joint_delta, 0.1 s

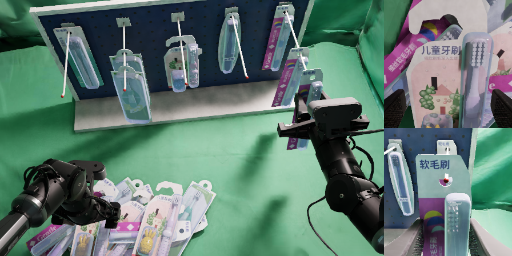R joints 18 77 -45 36 -18 -35, 409 -212 274, 97 11 -22, 11 -99 0, 40. L joints -18 87 -50 5 59 -13, 230 238 79, 0 0 -100, -9 -100 0, 83. Camera -8 4 908, 49 2 -87, 0 -100 -2

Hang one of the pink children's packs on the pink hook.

R500500500500500500489 L521409491435500573488
